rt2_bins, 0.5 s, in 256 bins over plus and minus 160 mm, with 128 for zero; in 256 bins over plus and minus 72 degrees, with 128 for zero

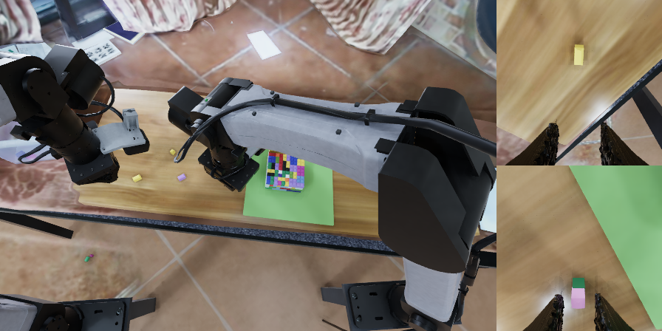R 259 10 24, -1 -1 -100, -64 -77 1, 23. L 265 247 79, -3 1 -100, -88 -48 2, 30. Camera 55 -2 550, 41 -5 -91, -6 -100 3

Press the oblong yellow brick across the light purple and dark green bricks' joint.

0 137 110 170 128 128 121 191 130 121 110 128 129 128 176
